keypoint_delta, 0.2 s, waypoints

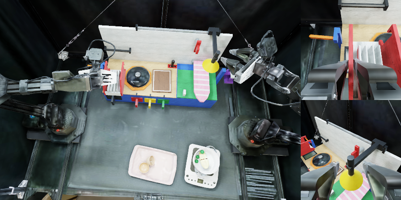R 288 573 410, -63 31 72, 76 2 65, 40. L -197 745 420, 5 79 62, 100 -1 -6, 7. Camera 990, 1 93 38, 100 -1 0

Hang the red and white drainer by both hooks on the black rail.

R496509504508509502502508496 L501503550493488513507487513
